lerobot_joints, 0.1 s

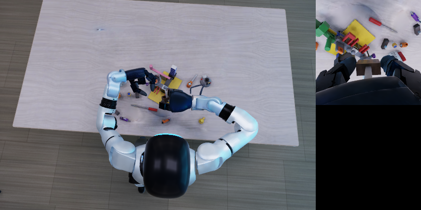R joints -71 -67 68 -21 -48 -22 -28, 239 -12 194, 31 33 -89, -34 91 22, 39, tips -19 67 128, -18 114 127, -51 51 53. L joints -50 41 -10 12 -12 7 -64, 267 72 230, -71 -54 -45, 59 -81 4, 23, tips 2 67 126, 3 97 131, 43 43 56. Camera 31 27 996, 23 1 -97, 3 -100 0
{"right_j1.pos": -70.8, "right_j2.pos": -67.4, "right_j3.pos": 67.9, "right_j4.pos": -20.6, "right_j5.pos": -47.8, "right_j6.pos": -22.5, "right_j7.pos": -28.5, "right_grip.pos": 40, "right_thumb_x.pos": -18.6, "right_thumb_y.pos": 66.6, "right_thumb_z.pos": 128.4, "right_index_x.pos": -18.2, "right_index_y.pos": 114.1, "right_index_z.pos": 126.5, "right_middle_x.pos": -51.3, "right_middle_y.pos": 50.9, "right_middle_z.pos": 53.5, "left_j1.pos": -49.5, "left_j2.pos": 40.8, "left_j3.pos": -9.7, "left_j4.pos": 11.9, "left_j5.pos": -12.4, "left_j6.pos": 6.5, "left_j7.pos": -63.7, "left_grip.pos": 25, "left_thumb_x.pos": 2.1, "left_thumb_y.pos": 66.9, "left_thumb_z.pos": 126.0, "left_index_x.pos": 2.9, "left_index_y.pos": 96.8, "left_index_z.pos": 131.0, "left_middle_x.pos": 42.7, "left_middle_y.pos": 42.5, "left_middle_z.pos": 56.4}

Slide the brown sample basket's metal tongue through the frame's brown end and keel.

{"right_j1.pos": -70.8, "right_j2.pos": -67.4, "right_j3.pos": 67.9, "right_j4.pos": -20.6, "right_j5.pos": -47.8, "right_j6.pos": -22.5, "right_j7.pos": -28.5, "right_grip.pos": 0, "right_thumb_x.pos": -18.6, "right_thumb_y.pos": 66.6, "right_thumb_z.pos": 128.4, "right_index_x.pos": -18.2, "right_index_y.pos": 114.2, "right_index_z.pos": 126.6, "right_middle_x.pos": -51.3, "right_middle_y.pos": 50.9, "right_middle_z.pos": 53.4, "left_j1.pos": -58.6, "left_j2.pos": 38.6, "left_j3.pos": -16.7, "left_j4.pos": 13.8, "left_j5.pos": -5.7, "left_j6.pos": 5.9, "left_j7.pos": -63.7, "left_grip.pos": 32, "left_thumb_x.pos": 1.9, "left_thumb_y.pos": 67.8, "left_thumb_z.pos": 125.8, "left_index_x.pos": 2.9, "left_index_y.pos": 96.7, "left_index_z.pos": 131.0, "left_middle_x.pos": 42.7, "left_middle_y.pos": 42.5, "left_middle_z.pos": 56.3}
